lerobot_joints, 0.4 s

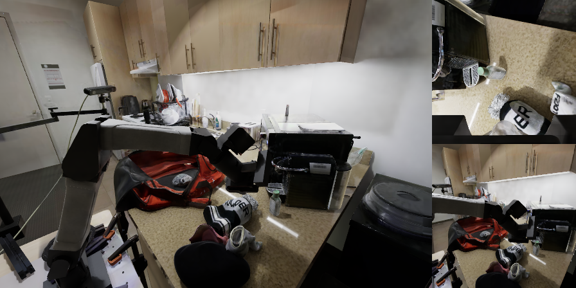R joints -30 114 103 -37 -10 46, 475 -200 349, 65 -17 -74, -74 -37 -56, 31. Camera 83 -510 689, 63 70 -35, 73 -68 -4
{"j1.pos": -29.5, "j2.pos": 114.3, "j3.pos": 102.7, "j4.pos": -37.5, "j5.pos": -9.8, "j6.pos": 46.0, "grip.pos": 42}

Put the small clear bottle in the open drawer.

{"j1.pos": -16.1, "j2.pos": 89.5, "j3.pos": 82.7, "j4.pos": -32.5, "j5.pos": -8.5, "j6.pos": 26.9, "grip.pos": 25}
